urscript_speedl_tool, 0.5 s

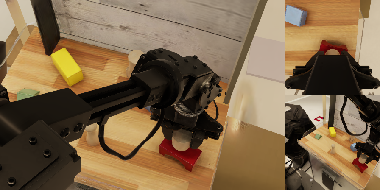R 60 554 249, 1 100 1, 94 -1 -33, 29. Camera 620, 0 87 50, 100 0 0

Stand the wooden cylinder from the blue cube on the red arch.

speedl(in_tool([0.000, 0.001, 0.025, 0.00, 0.00, 0.00]), a=5)
rq_move(167)
